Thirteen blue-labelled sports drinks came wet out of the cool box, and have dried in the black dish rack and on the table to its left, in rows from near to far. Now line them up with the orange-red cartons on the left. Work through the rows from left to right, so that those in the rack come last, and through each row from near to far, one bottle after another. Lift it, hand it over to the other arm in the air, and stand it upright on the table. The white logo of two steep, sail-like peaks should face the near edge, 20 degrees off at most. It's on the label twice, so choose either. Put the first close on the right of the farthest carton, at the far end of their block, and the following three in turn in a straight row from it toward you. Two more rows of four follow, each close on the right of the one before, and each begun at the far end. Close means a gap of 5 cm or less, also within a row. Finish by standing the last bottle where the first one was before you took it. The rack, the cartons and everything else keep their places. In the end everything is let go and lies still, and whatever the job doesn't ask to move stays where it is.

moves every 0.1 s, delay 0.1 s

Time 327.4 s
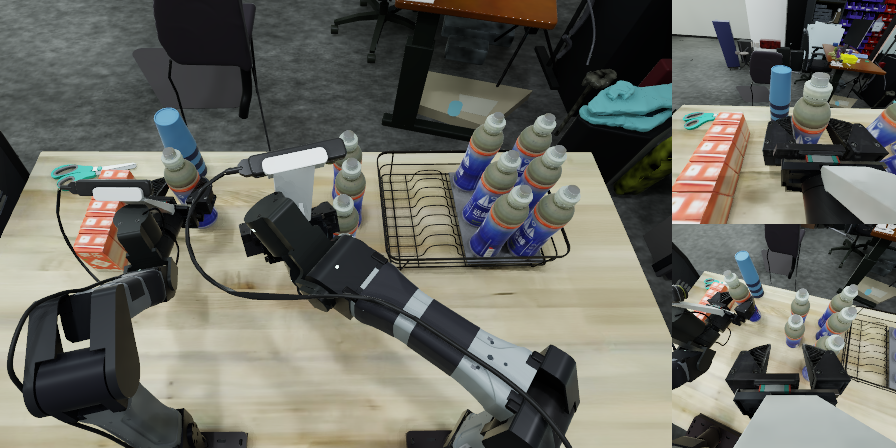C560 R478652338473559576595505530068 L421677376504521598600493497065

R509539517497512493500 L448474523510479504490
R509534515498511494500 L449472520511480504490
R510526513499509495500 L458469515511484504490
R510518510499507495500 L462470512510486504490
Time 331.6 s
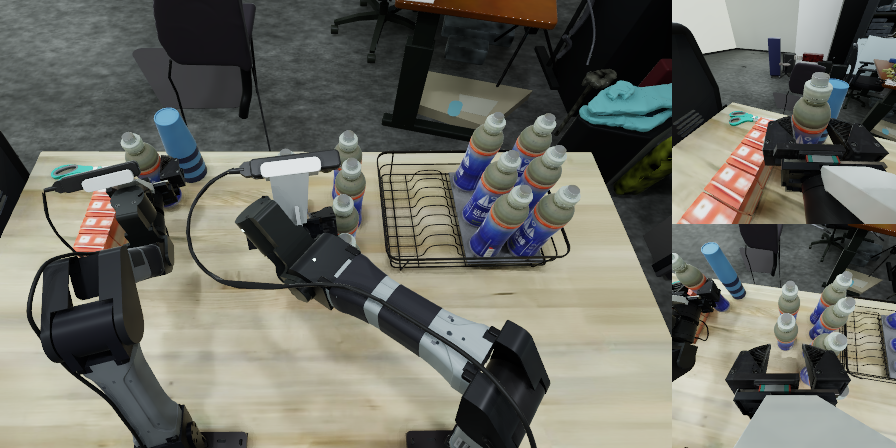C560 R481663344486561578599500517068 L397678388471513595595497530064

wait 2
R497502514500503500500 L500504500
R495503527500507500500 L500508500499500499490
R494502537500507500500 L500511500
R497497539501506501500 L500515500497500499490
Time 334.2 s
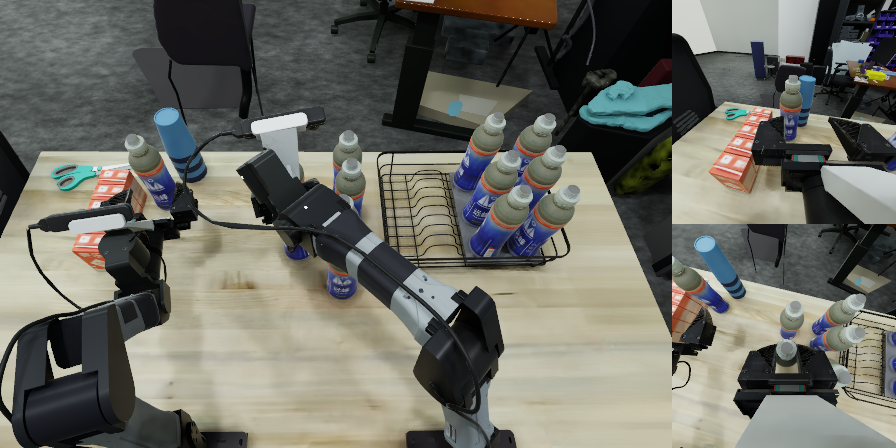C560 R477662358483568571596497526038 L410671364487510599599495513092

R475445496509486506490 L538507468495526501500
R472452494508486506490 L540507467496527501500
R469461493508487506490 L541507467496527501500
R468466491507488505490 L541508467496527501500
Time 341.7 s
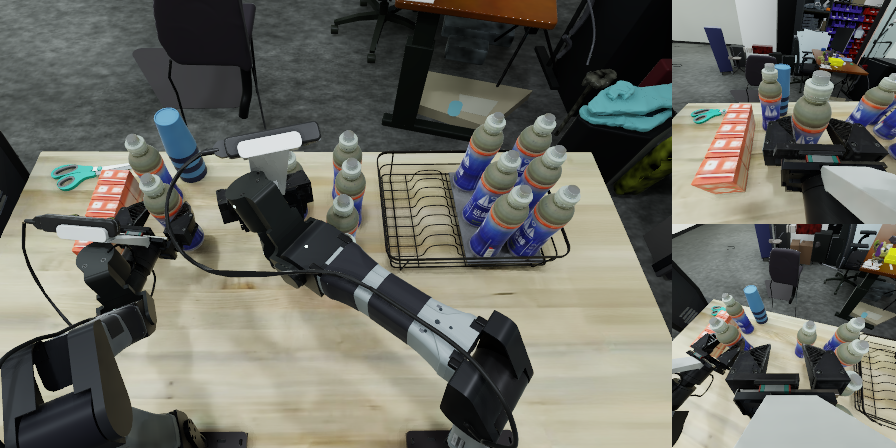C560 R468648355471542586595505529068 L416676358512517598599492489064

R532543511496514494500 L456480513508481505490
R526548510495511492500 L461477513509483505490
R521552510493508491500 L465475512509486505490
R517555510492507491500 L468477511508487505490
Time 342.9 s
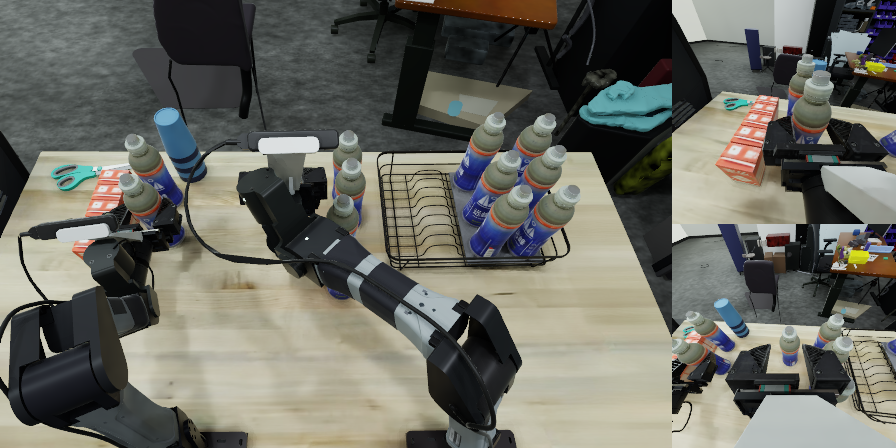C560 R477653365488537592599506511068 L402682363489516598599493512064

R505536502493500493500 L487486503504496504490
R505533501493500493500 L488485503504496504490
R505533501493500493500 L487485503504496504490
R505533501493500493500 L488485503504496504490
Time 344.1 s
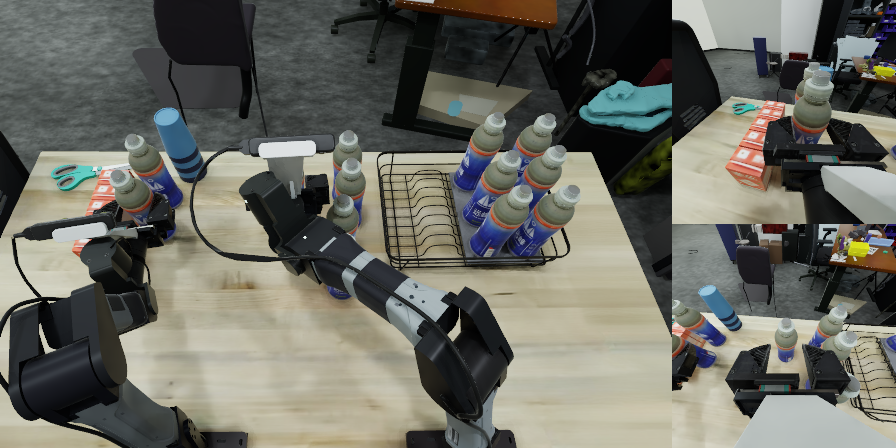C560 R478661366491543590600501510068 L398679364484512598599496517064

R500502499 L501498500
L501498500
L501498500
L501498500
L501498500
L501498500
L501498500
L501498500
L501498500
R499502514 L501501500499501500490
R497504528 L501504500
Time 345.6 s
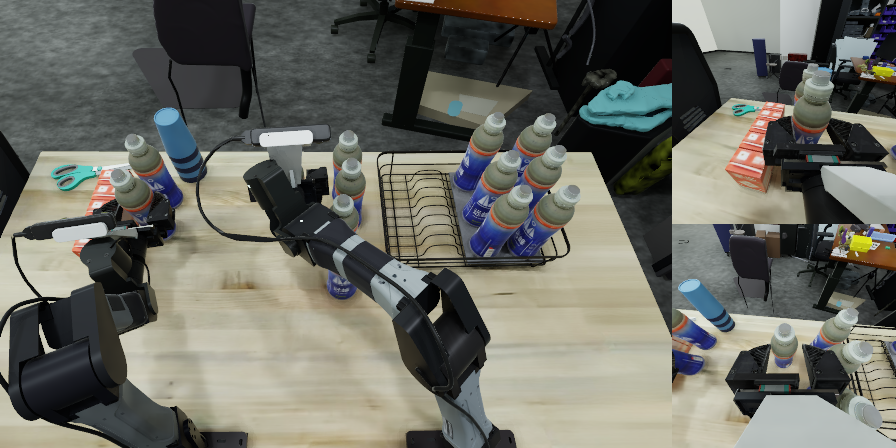C560 R478668376493546589600498509068 L399679364484511598599497516064

R494485516503499502500 L500513500496500499490
R495486510503499502500 L500513500497500499490
R496488507502499502495 L500513500497500499529
R496487506502499502495 L500513500496500499529
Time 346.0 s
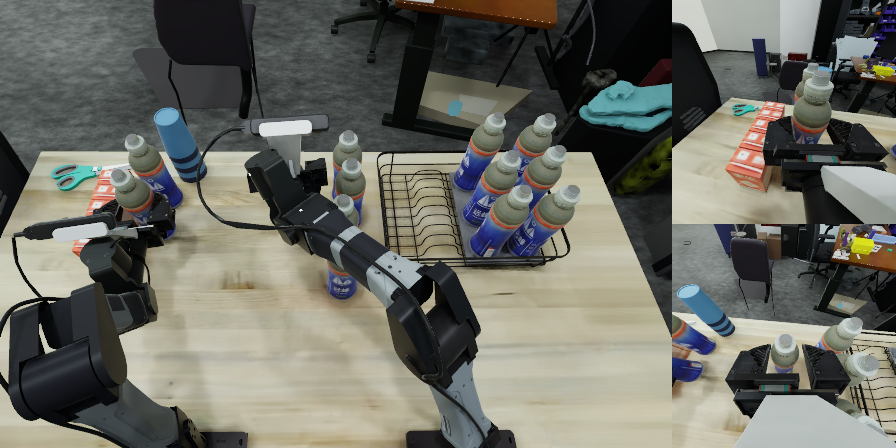C560 R477668380492545589599498510067 L399679364484512598599497516066

R497487506503500503492 L500515500496500499523
R497487507503500503495 L502532495491500496500
R498490506502500502460 L504533485490500496500
R499492504502500502460 L506530475491500496500
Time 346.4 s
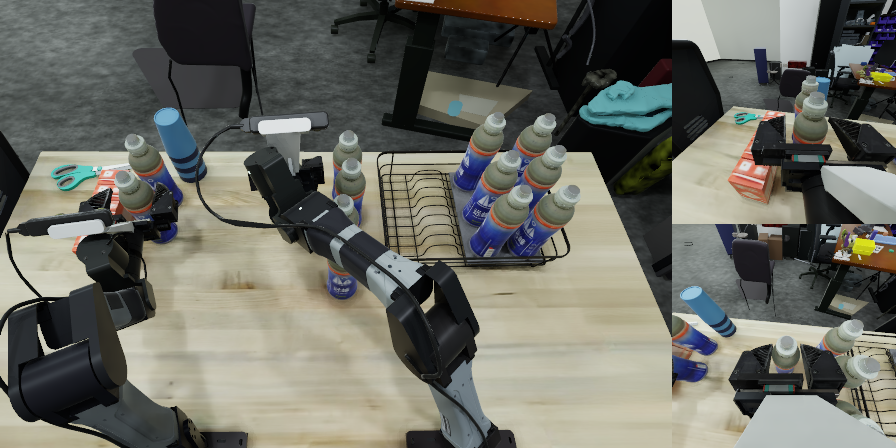C560 R477666381491545589599499511050 L398674366484507599599498516092

R500496502501500501461 L508520464493501497500
R500497502501500501463 L509506459496501499500
R500484499501496501463 L516500459497505499500
R500472497501491501463 L523502461497509499500
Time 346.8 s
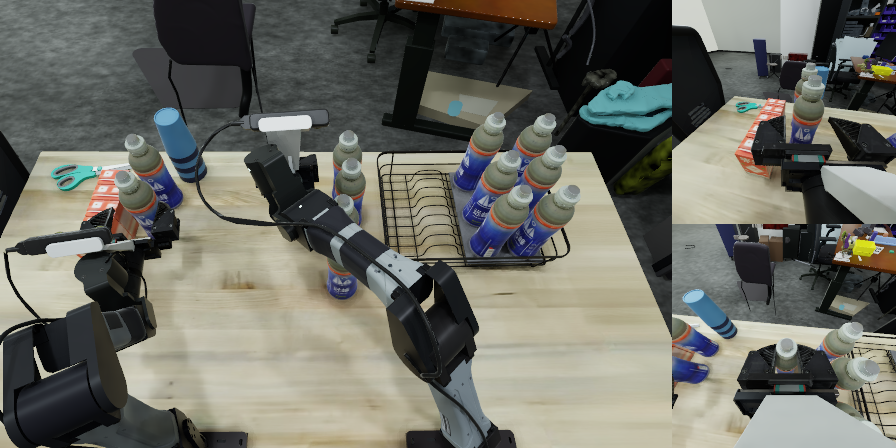C560 R476666382490544589599500511038 L400677356484511598599497516092

R500460493502486501490 L532503467496515499500
R500448489503483501490 L539504472496520499500
R497439480504480501490 L545502479496524499500
R493431474505478503490 L549502482496527499500
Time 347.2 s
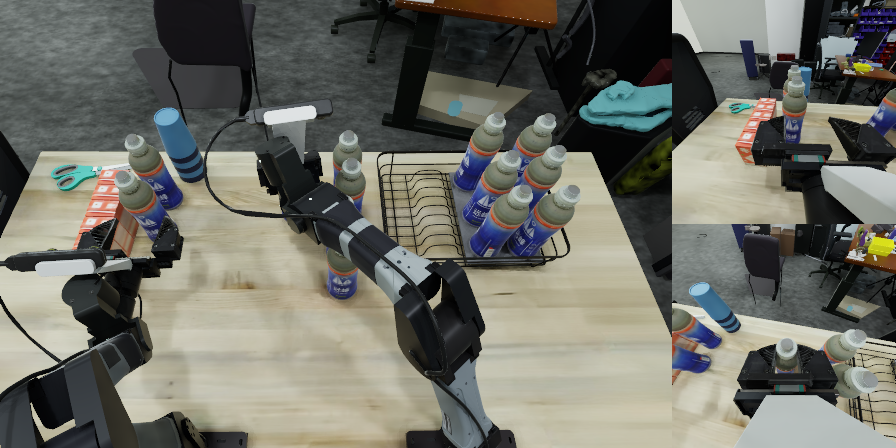C560 R477666382481549585597498523038 L407673346497512599600498503092

R493432478507484505490 L538506487497520499500
R488429473509484507490 L538504487498521499500
R492431478511489507490 L526509489496514498500
R491430471511487507490 L532505487496517498500
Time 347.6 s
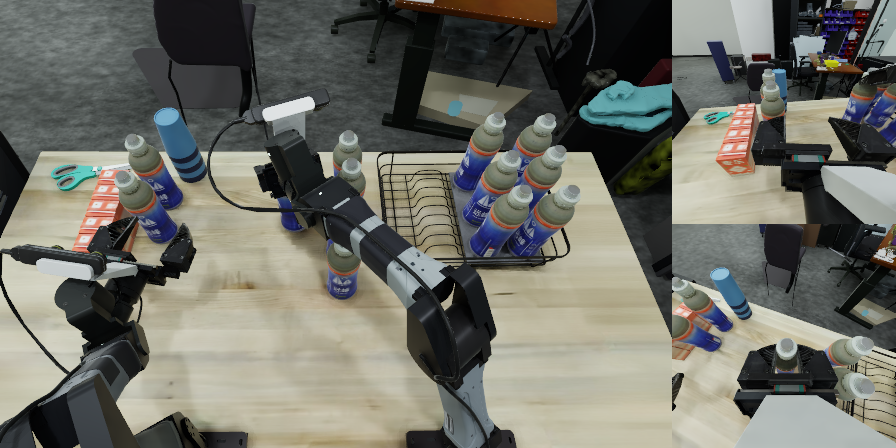C560 R474663377468553578592498539038 L418670343518512598598498482092

R488436465510485507490 L537501487497521499500
R482442459509483507490 L543496486499525500500
R479447457509482507490 L546491486500527500500
R475449455509482507490 L548486486501528500500
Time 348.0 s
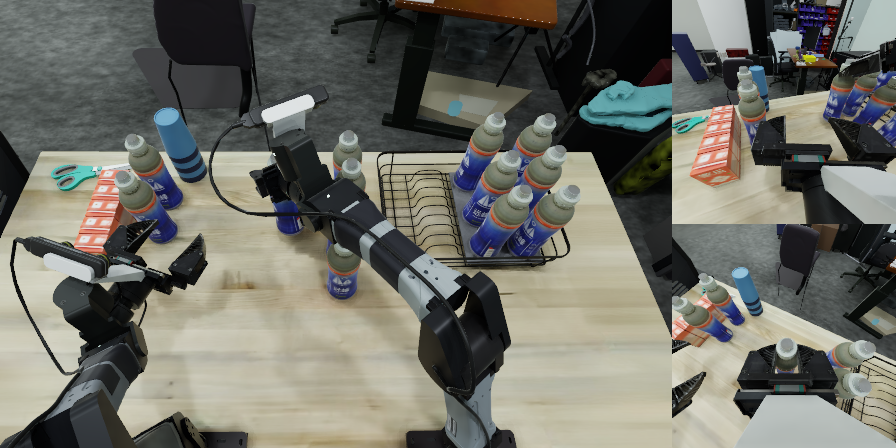C560 R471660372458553574587499549038 L428670339536515592593496464092

R472450452509481507490 L548485485501528501500
R472449452509481508490 L549486486501528501500
R479447461509485508490 L538490489502522501500
R483446465509487508490 L533492493502518501500
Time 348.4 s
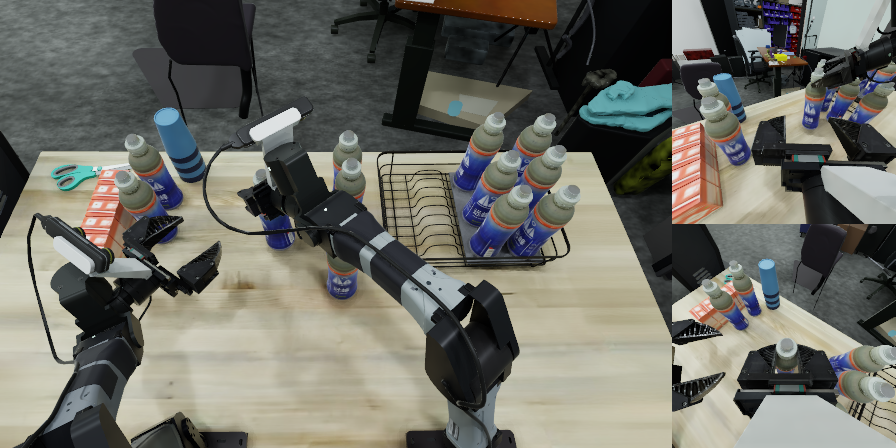C560 R464661362447554566578500563038 L440666336558515580581495442092

R487446468509489508490 L531496495501515500500
R488448469509490508490 L529498497500514499500
R488449469509490508490 L525500498499511499500
R491449474509492508490 L517502500498508499500
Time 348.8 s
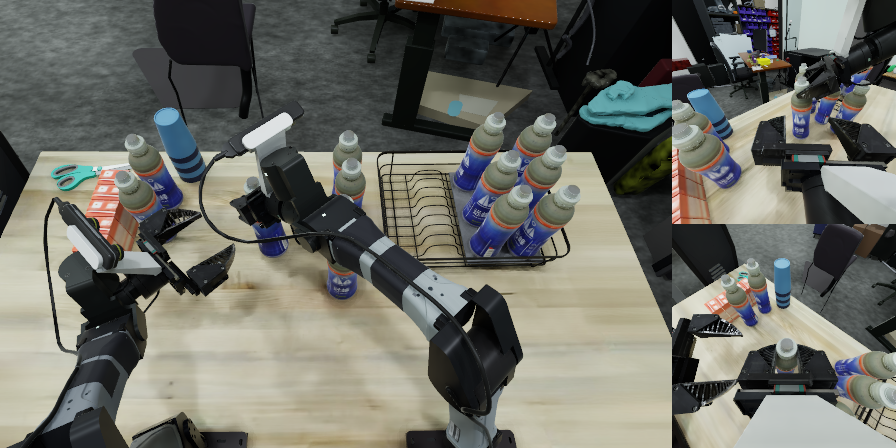C560 R461660357442553561573501569038 L448663335569514571572498431092

R492449475509493509490 L514504502498505499500
R493448476509494509490 L512506504497504499500
R493448476508493508490 L512507506497503499500
R492448475508493508490 L511506507497502499500
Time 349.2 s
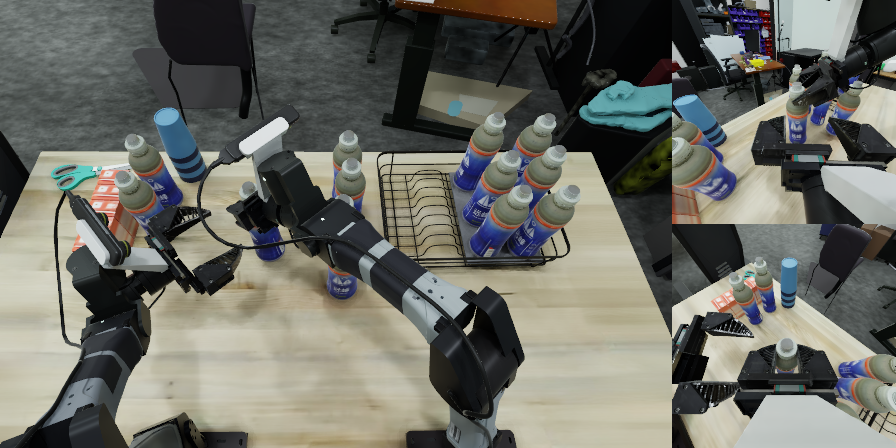C560 R459661355439553559570501572038 L451663335572513568568499427092

R492448475508493509490 L510505508497501499500
R492448475508493509490 L509505509497500499500
R494448476508494508490 L506505508497500498500
R496449478508495508490 L504506506496500498500
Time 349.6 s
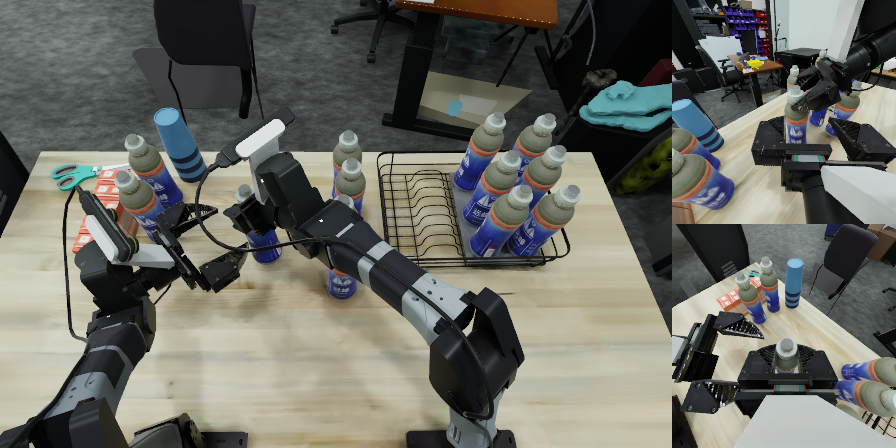C560 R457661353437553557567501574038 L454663337574513566567500426092

R497449480508496508490 L503506505495499498500
R498449481508496508490 L503506504496500498500
R498449481508496508490 L503506504496500498500
R498449481508496508490 L503506503495500498500
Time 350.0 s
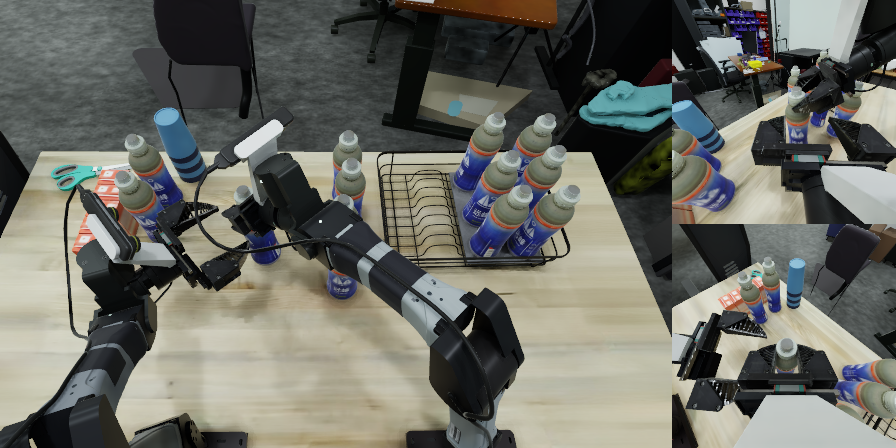C560 R457660352436553556567501575038 L454663337573513567567500426092

R499451483508497508490 L503504502496500498500
R500459487507497507490 L501502502
R502471493505499505490 L500503501
R503487498 L500502501
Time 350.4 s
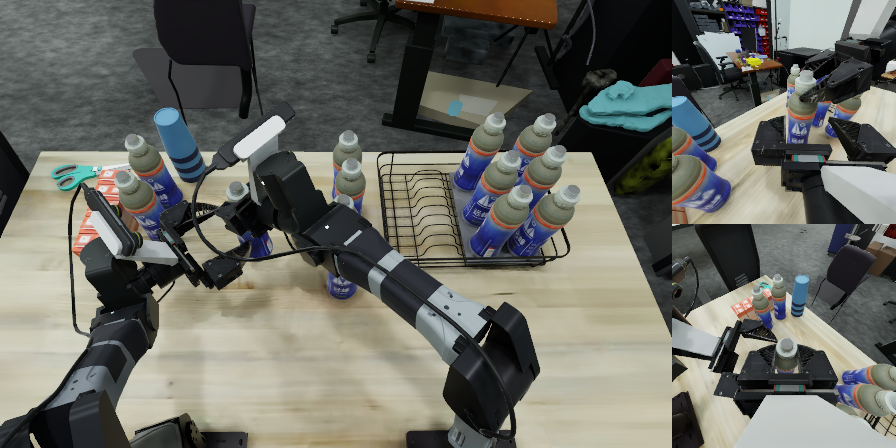C560 R456649348431545557564501577038 L455664338574514566567497426092

R502501501
R501507503
R500506503
R500503503
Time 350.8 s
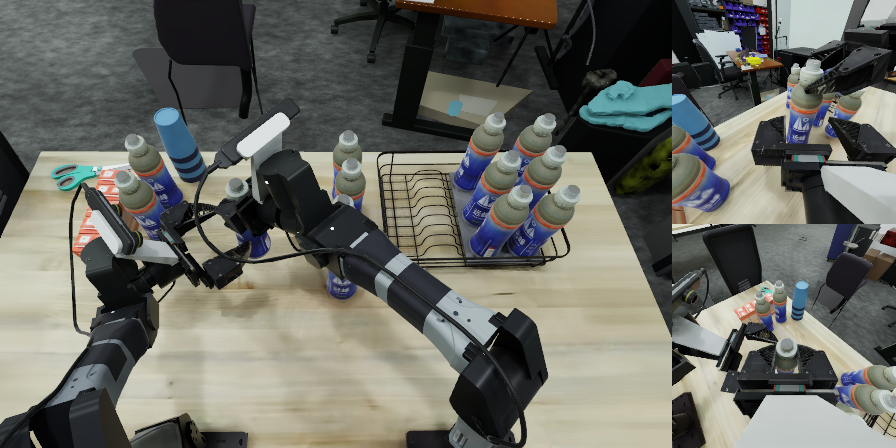C560 R456647347430543557564501577038 L455664338574514566567496426092

R500503503
R500503503
R500503503
R500503503
R500503503
R500503502
R500503502 L508499506
R500503502 L515498513
R500503502 L517497517
R500503502 L513497518
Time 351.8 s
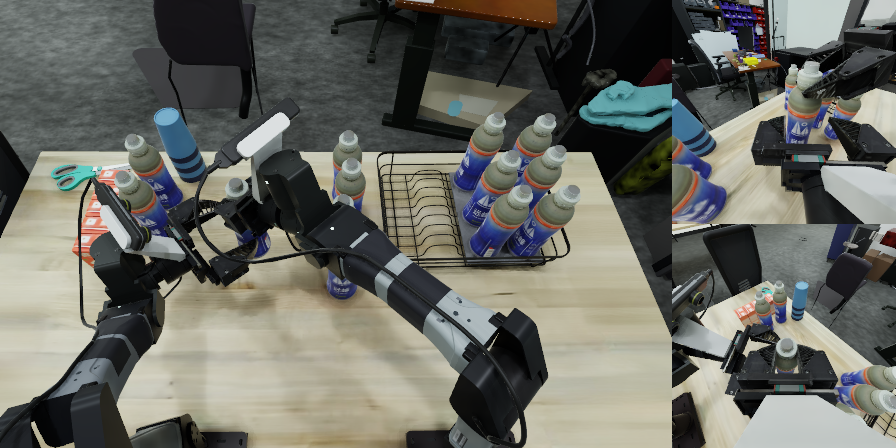C560 R456647347430543557564501577038 L459664340575514564565496424092

R500503502 L508498515500497500500
R500503501 L506498513501497500500
R499502501 L502499509501497500495
L500500506500497500495
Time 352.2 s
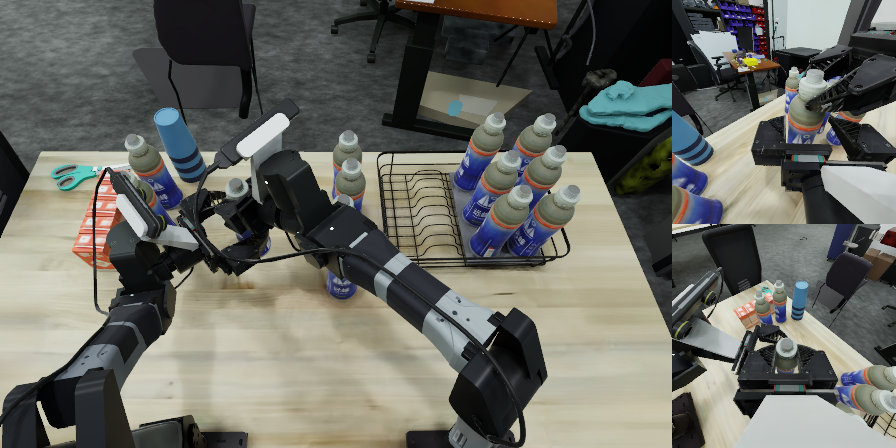C560 R456647347430544557564501577038 L463663344575514565566497425091

L498499503500498500491
L499499503500498500494
R500498500 L499499502500499500491
R500498500 L499499502500499500493
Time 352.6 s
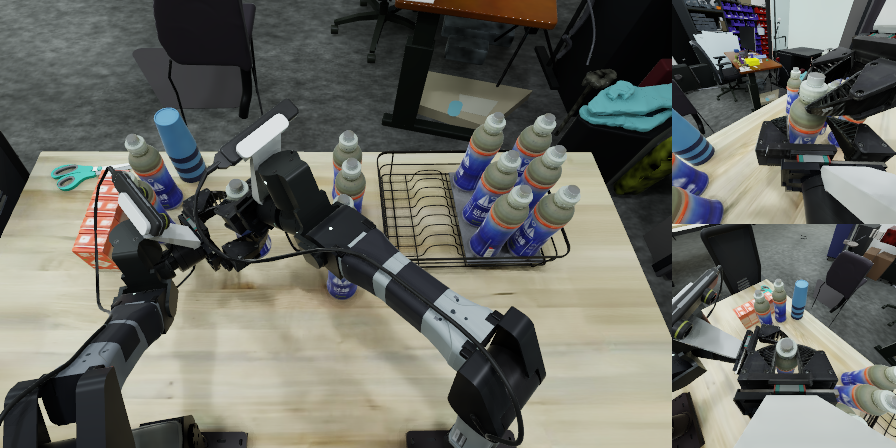C560 R456648348431544557564501577038 L463663345574514566567497426080

R500498500 L499499501500499500460
R500498500 L500500500500500500460
R500498500 L503500496500503500460
R500498500 L504500496500503500460
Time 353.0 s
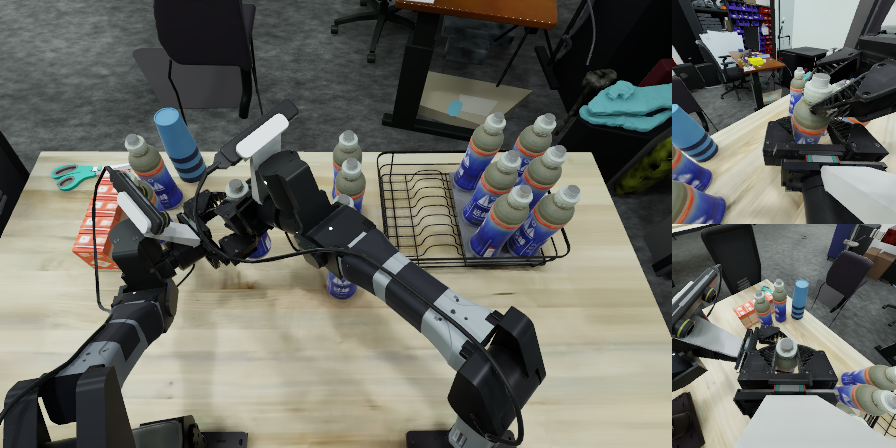C560 R456648348431544557564501577038 L462663347572515568569497428065

R501500500500500500531 L503500496500503500460
R501502500499500500531 L503499496
R508500494499500499526 L503499496
R517508484496500497500 L501491499505501501490
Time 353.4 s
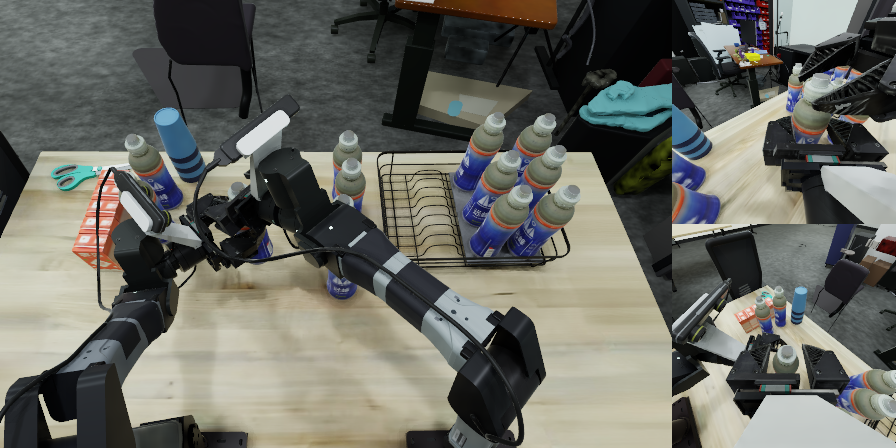C560 R455644348429540558564500577067 L462666346573517566567493427065

R525510475496500497500 L492491499505496501490
R531518468495501496500 L484493499505493501490
R531530467494504496500 L474498498503489500490
R530539467494507496500 L465498498502485500490
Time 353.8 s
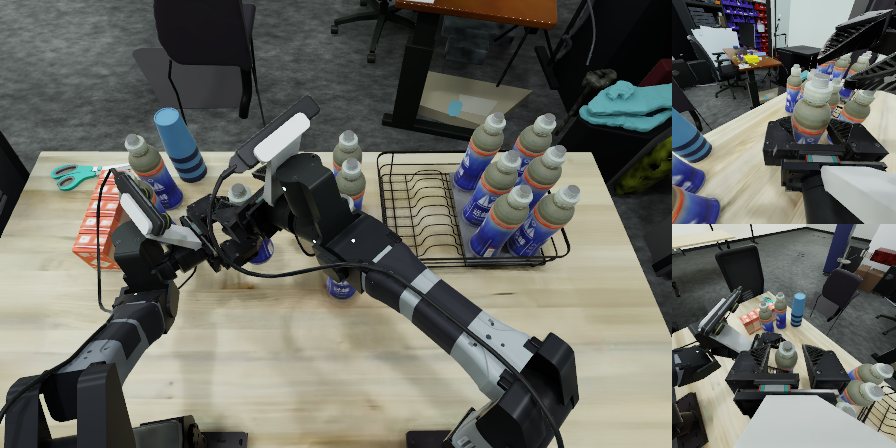C560 R462637342428535560564500577068 L462666345574516566567495426065

R529548468494510496500 L458497499502482500490
R525553466494512497500 L457496500503481500490
R524556467495514497508 L457497500503481500490
R526558468495516497508 L457498500502480500490
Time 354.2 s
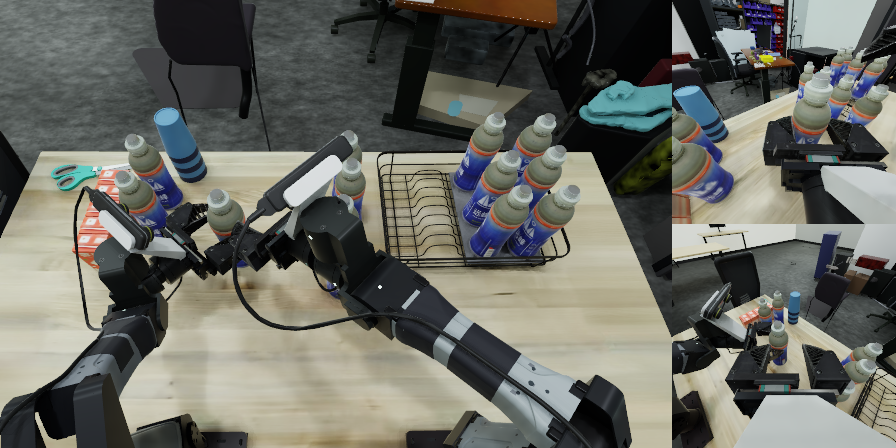C560 R469639332431529567570500571070 L452667344564515575577496436065

R528559471495518497512 L457499499501480500490
R531559473496519496509 L456498499502480500490
R535558476497520496513 L455497499503480500490
R539558479498521496509 L455498499502480500490
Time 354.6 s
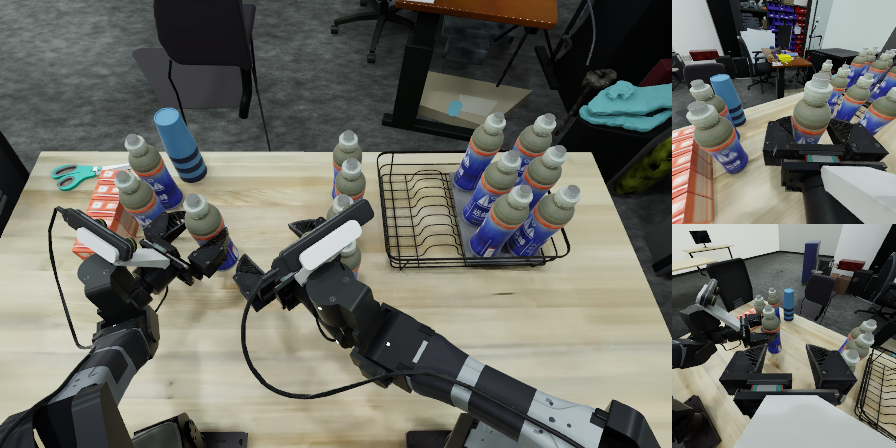C560 R475646321439523576579503562085 L441669343551515585586496449065

R543557483498521495500 L456499498502480500490
R546557486499521494500 L456498498502480500490
R549555490500520494500 L455498498503480500490
R550554491500520494500 L454497497503479500490
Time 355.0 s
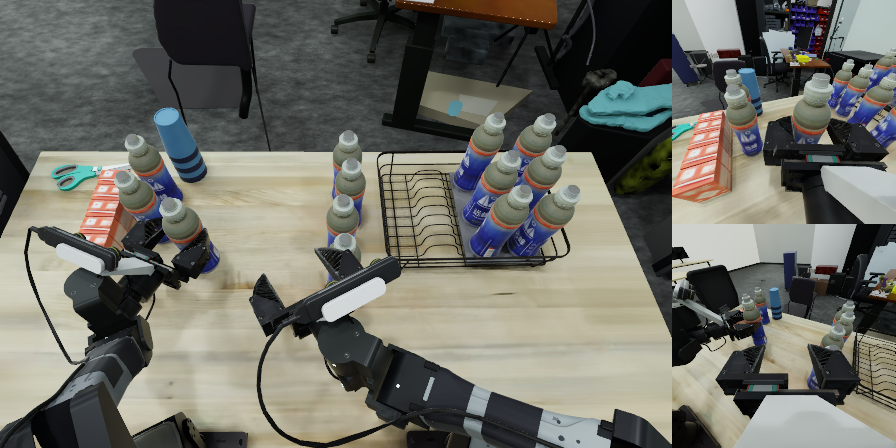C560 R484652316452516586588506548091 L430670342537515592593496463065

R550554492500519493500 L453499498502479500490
R549554491500518492500 L453502498501479499490
R547556492500517491500 L452501498502478499490
R545558493500516490500 L451504499502478499490
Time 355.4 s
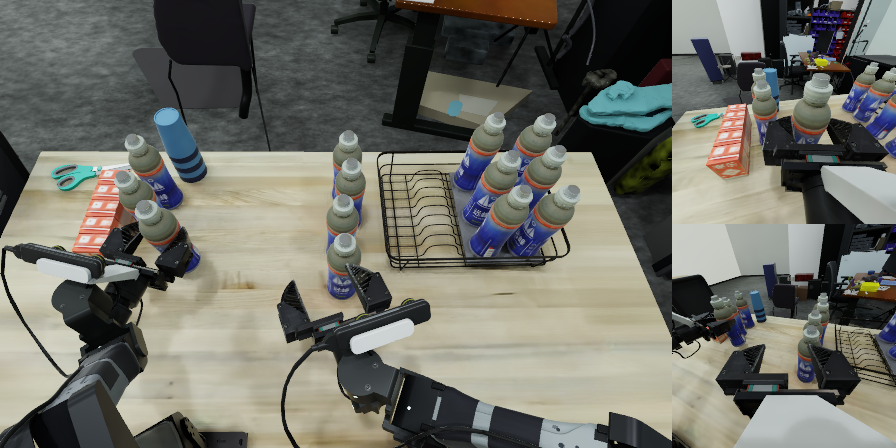C560 R497659314467509594594508532091 L419670341522512597597497478065

R538562495499513489500 L451508499501478498490
R531565496497511487500 L453510498500478498490
R522560496496507485500 L462508498500482498490
R517554497496504485500 L467507497500484498490
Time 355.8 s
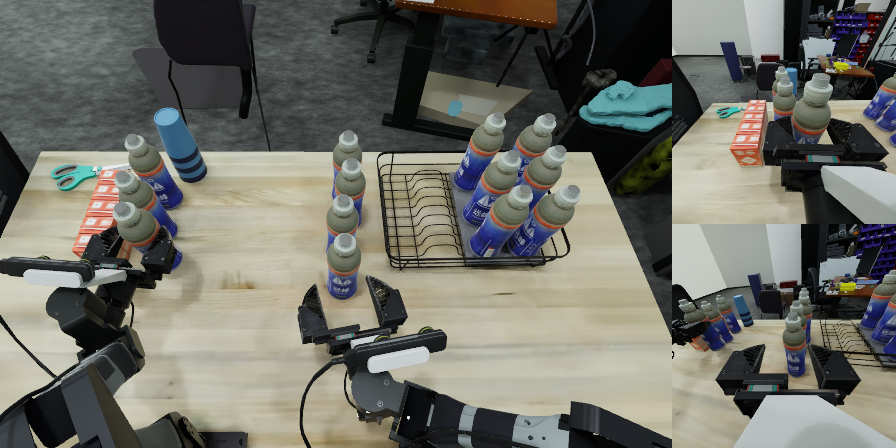C560 R505667314479504598597512520091 L409672342507511599600498493065

R514549497496502486500 L471507497501486499490
R512550497495501484500 L473508497500487499490
R513547497494501485500 L474508496500488499490
R513541497495501485500 L478505496500489499490
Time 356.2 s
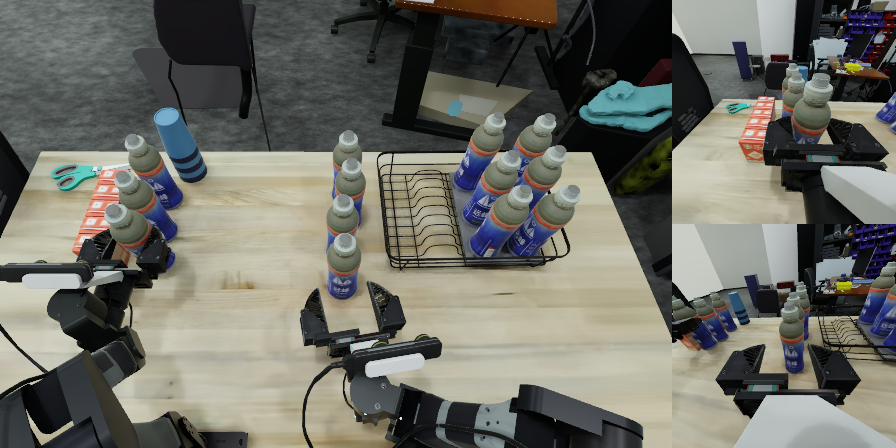C560 R506673314481503598598511519091 L405674342500511599600497500065

R513538496495501487500 L481504496500491499490
R513539497495501486500 L484505496500492499490
R514540497495501486500 L485506496500493499490
R514540497495501486500 L485507496500493499490
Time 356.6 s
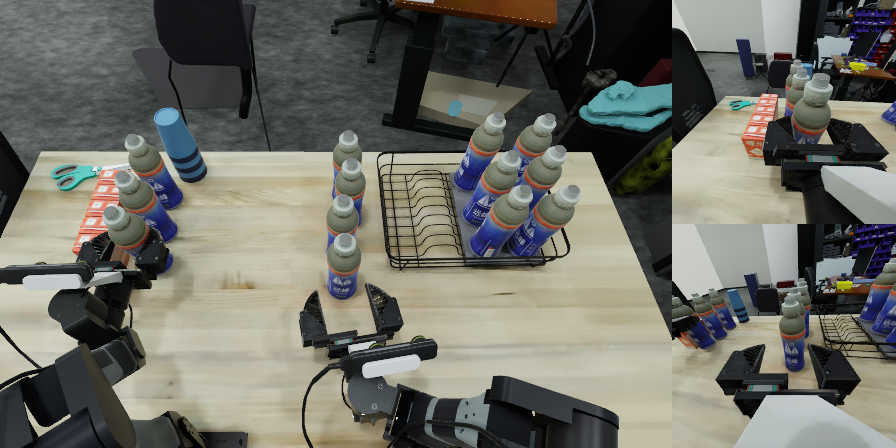C560 R505676314481503598598512519091 L403676342498512599600497503065

R515538497494501486500 L485506496500493499490
R515535497494501486500 L486504496500493500490
R515531497495501487500 L486502495501493500490
R515531497495501487500 L486500495501493500490
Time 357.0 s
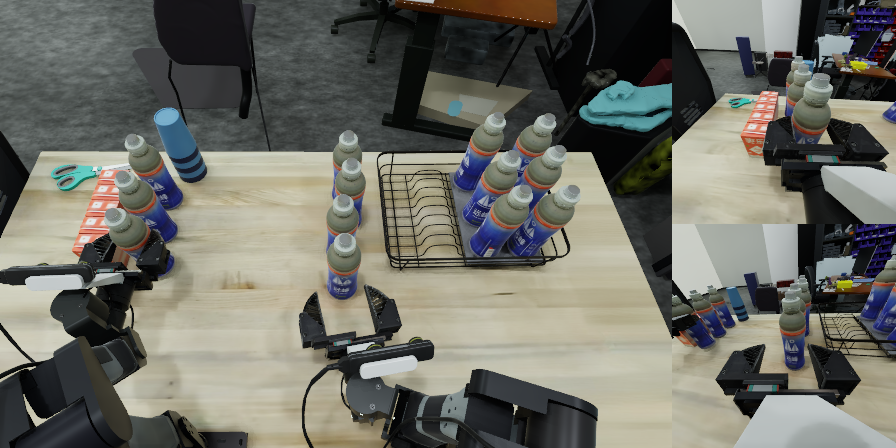C560 R505679314481504598598511519091 L403678342498512599600496503065

R516530496495501487500 L486500495501493500490
R516530496495501487500 L486501495500493500490
R512523497496500489500 L487501495500493500490
R507514499497500493500 L489500497500494500490
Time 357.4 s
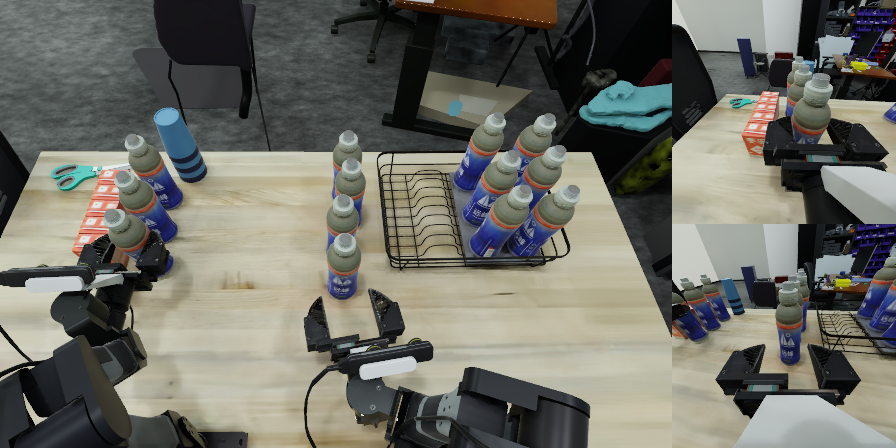C560 R508684314482507598598505518091 L402678342496512599600497504065

R503507499499500496500 L492499498501496500490
R500502499 L496497499
L498499500
hold
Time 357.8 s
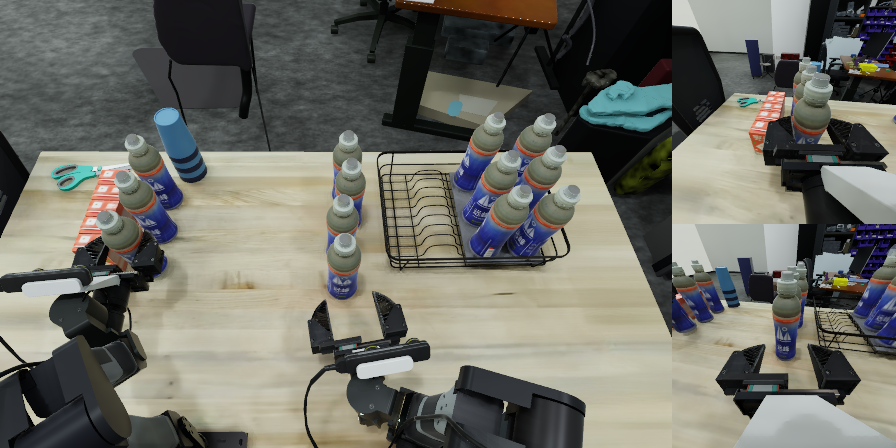C560 R509686314483510598598500517091 L399678341491511599600497509064

hold
hold
hold
hold
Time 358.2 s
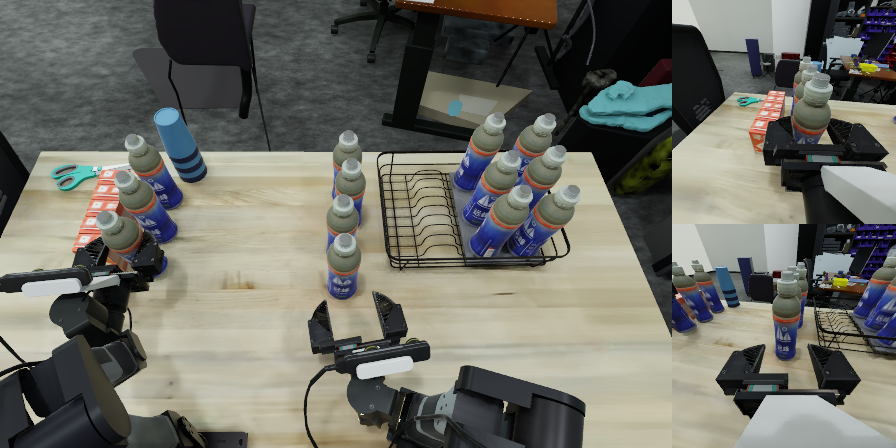C560 R509686314483510598598499517091 L399678341491511599600497509064

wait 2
R498500513 L501502500499500500490
R496501526 L501505500
R493502535 L501507500498500500490
R484497539501497502500 L501509501
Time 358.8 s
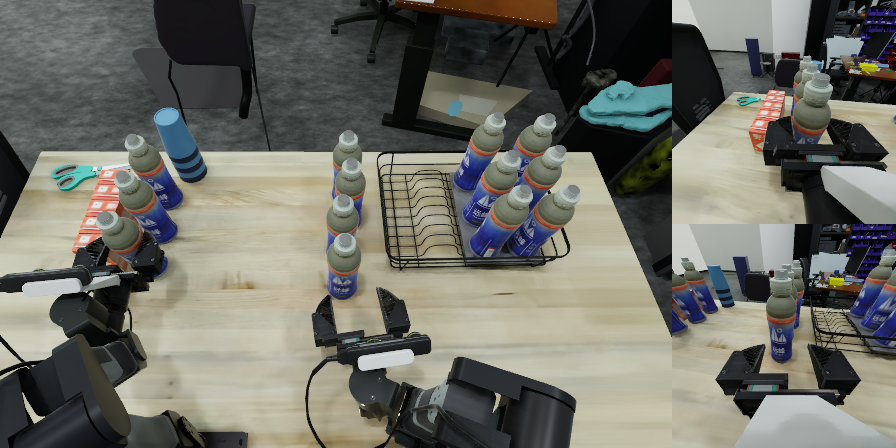C560 R512688318486510599599498514091 L399679341491512599599496509064

R480495537501495503500 L500508500497500500490
R481495534501495502500 L500507500
R482494527501495502500 L501504500
R484494523501496502500 L501503500
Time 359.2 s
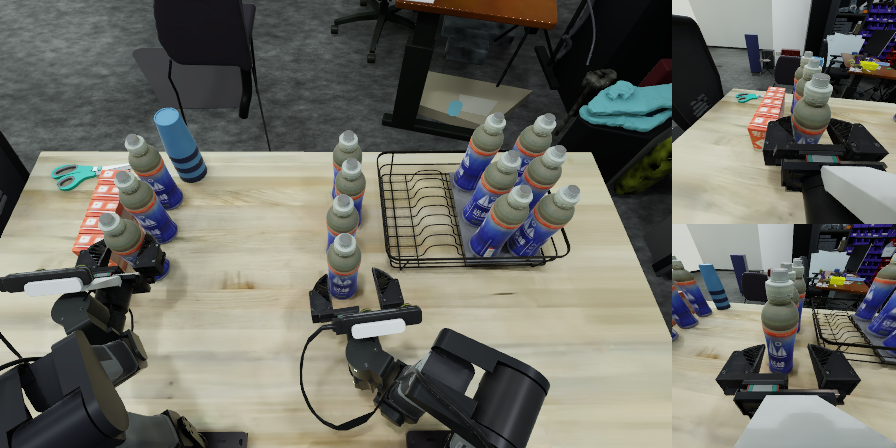C560 R509689329486511598599499514091 L399681341491514599599495509064

R487494516501496502490 L501504500499500501529
R490495511501497502490 L501504500498500501529
R491496507501498501488 L501505500498500500523
R492495507501499501493 L501511500496500499500
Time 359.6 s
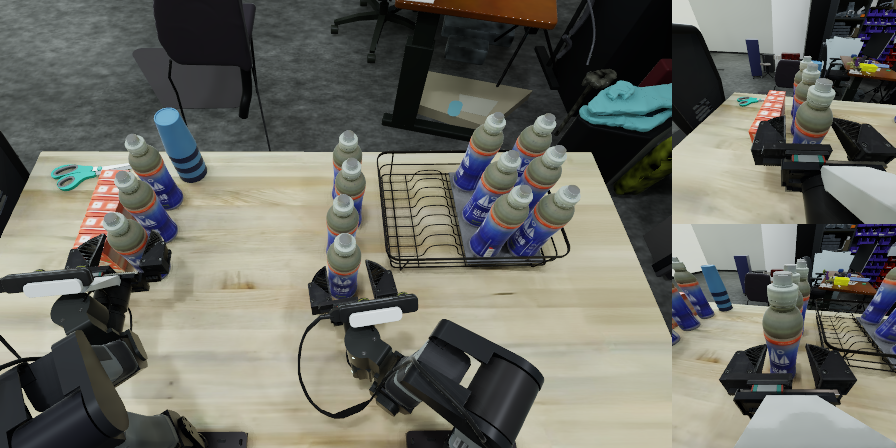C560 R508689332484511598599499516081 L399679342491511599600497509092

R493494507501499502460 L502505492496500499500
R493493507502499502460 L502498485496500499500
R497495506501500502460 L503485475
R498495505501501502460 L506483469
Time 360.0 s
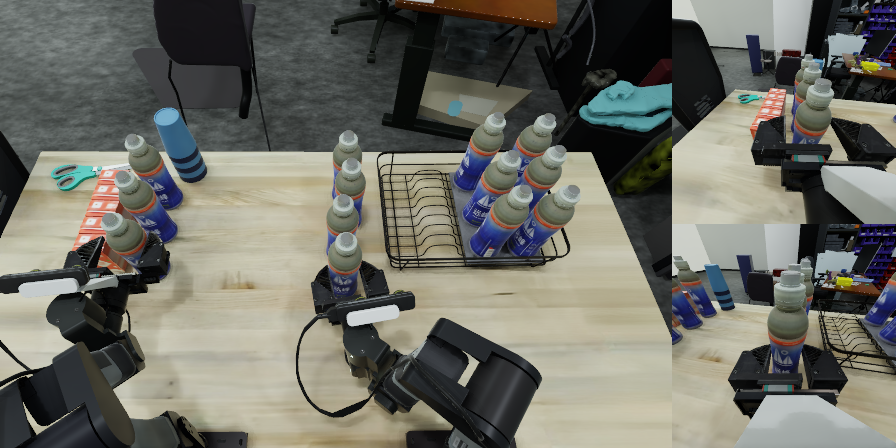C560 R506689333482511598598499518061 L398677339490513599599496511092

R498484503501496502460 L512486468497503500500
R497473502501491502490 L516488470496505499500
R496462500502487503490 L520490475495506500500
R493452498505485505490 L522491479495507500500
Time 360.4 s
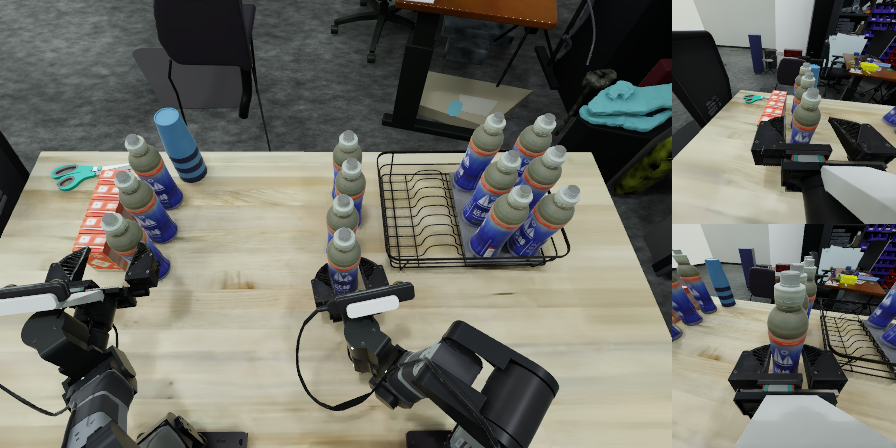C560 R506689334479516596598497522061 L400669329490516598599495511092

R487445496507482507490 L523490484494508501500
R481444494507479507490 L523484488494509502500
R473449493507477506490 L525478491494510504492
R465448494508476507490 L527478492494510504492
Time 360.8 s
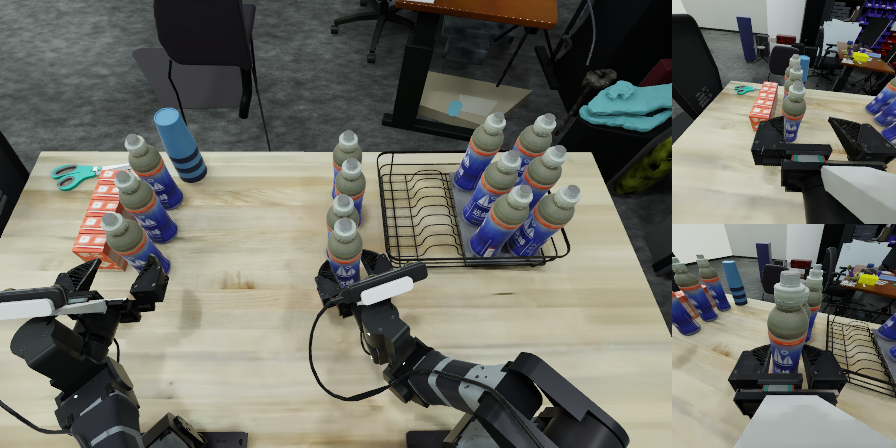C560 R506682334465520592593498536061 L408667322497526597600492506090

R457449495509477508490 L531479493493511505488
R454448496511478509490 L534480494492512504492
R454450497511480509490 L537479494491513505488
R454458497510481507490 L537479493491513505491
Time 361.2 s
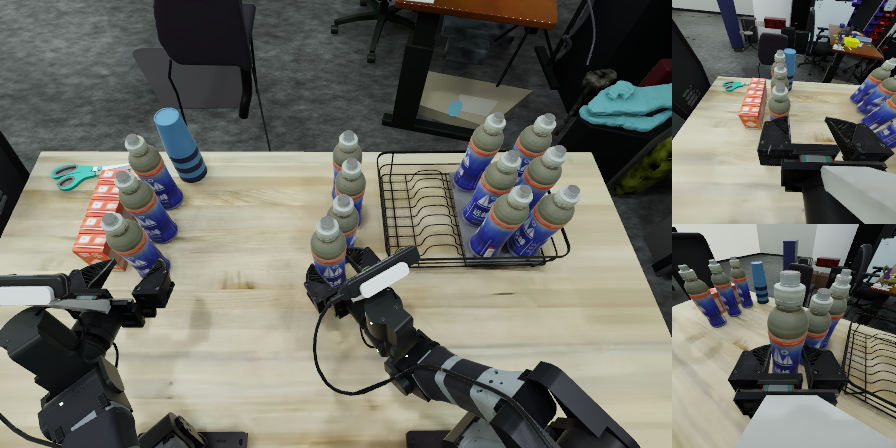C560 R496679332447520583584500554061 L417662318506536593600491497075

R454464496509481506490 L536480492490512506495
R455465495508482507490 L535481491490512507500
R454463494509481507490 L534481491490511507500
R452460493509481508490 L532482491489511507500
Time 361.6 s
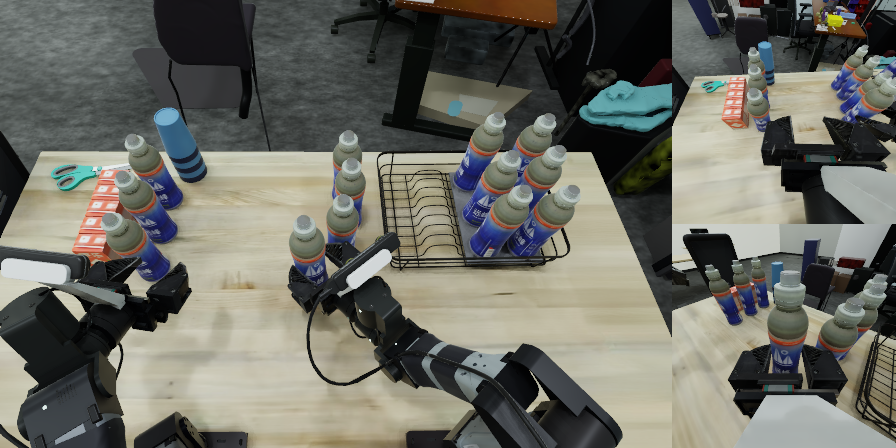C560 R486679331436521574575502566061 L430654314518547586598493483068

R451460492510480508490 L531485492488510506500
R450460490509480508490 L530488492487509506500
R451461489509480508490 L530489492487508507500
R453461489509481508490 L527489493488507506500
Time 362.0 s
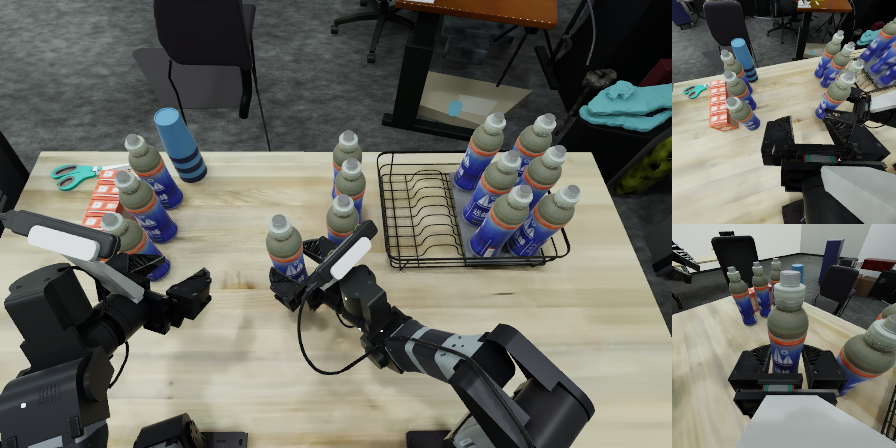C560 R475679331425520563564503576061 L443648310527558576595495469068

R463463490509485507490 L516494497491503504500
R467463490509486507490 L513498501492501503500
R470463490509488507490 L515501502491501503500
R470463491508488507490 L516500503491501502500
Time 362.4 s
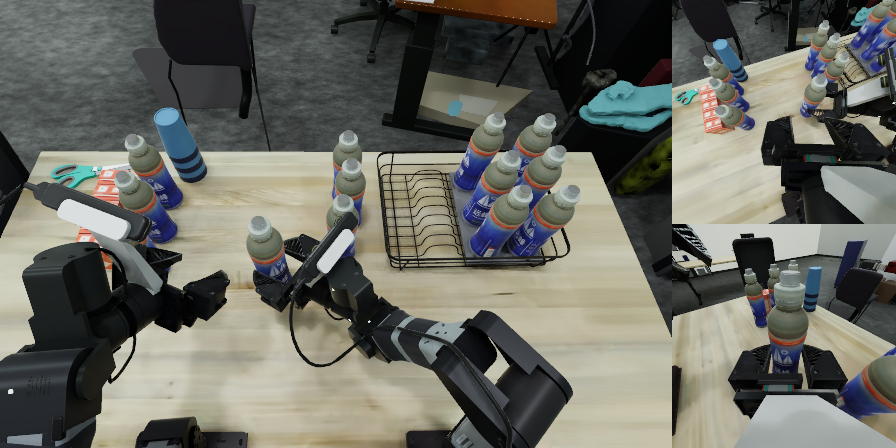C560 R467678330418519553555504583061 L450644309530565569592497462068

R472464491508489507490 L512501503492500502500
R475464491508490507490 L508503504494499501500
R477465492508491507490 L506504505496499501500
R478465492508491506490 L504505506497499501500
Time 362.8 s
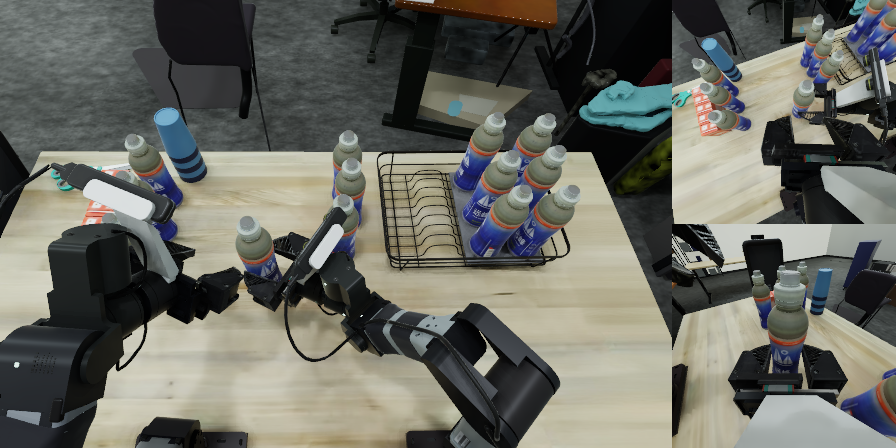C560 R462678329414518548549505587061 L454643310531570565592497460068

R479465492508492506490 L505504508497499500500
R479464492508492507490 L505503509
R480464492508492507490 L506503508
R482465492508493507490 L505502506
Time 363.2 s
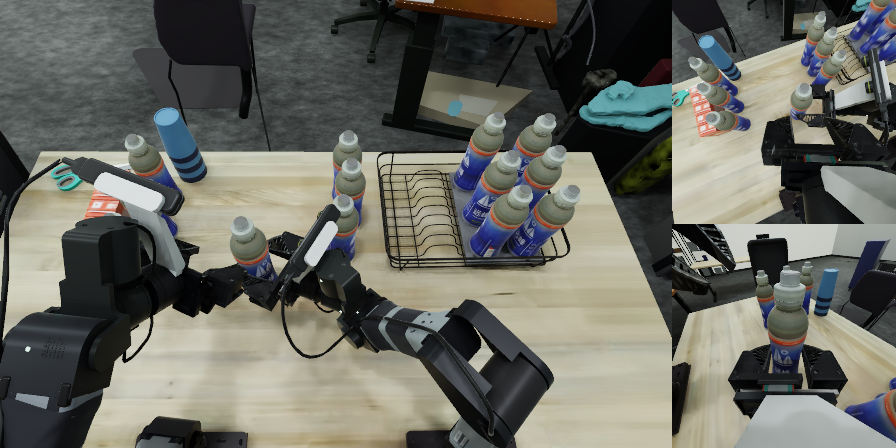C560 R460678329412518545546505588061 L455645312530571563592497460068

R484465492508494507490 L504501503
R486465493508495506490 L503500501
R486464493508495507490 L503500501
R486464493508495507490 L503500501
